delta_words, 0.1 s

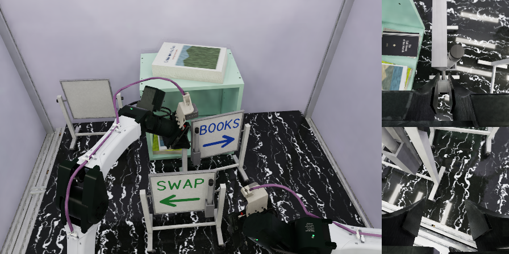R 145 778 429, -37 50 78, 91 1 42, 76. L -12 706 668, 80 56 22, 27 -1 -96, 15. Camera 926, 0 68 73, 100 0 0

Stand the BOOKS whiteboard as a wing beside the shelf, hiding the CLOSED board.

R left 4 down 4 near 7 tipaway 3 cw 7 tipright 2 open 1 L left 29 up 9 near 10 cw 3 tipright 2 close 15
